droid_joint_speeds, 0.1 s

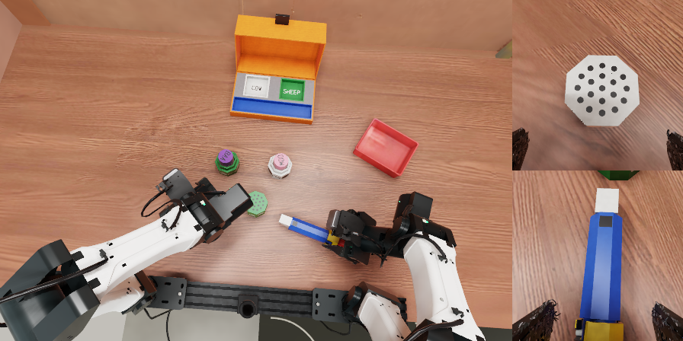R joints -19 69 29 -56 -43 -98, 161 -184 64, 16 67 -73, 97 -25 -2, 62. L joints -47 84 42 -50 -41 -93, 222 172 70, 47 47 -75, 71 -70 1, 85. Camera 56 -8 814, 32 2 -95, 7 -100 1

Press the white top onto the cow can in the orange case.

[0.00, 0.00, 0.00, 0.00, 0.00, 0.00, 0.35, 0.35, 0.21, -0.21, 0.60, 0.00, 0.36, 0.09]
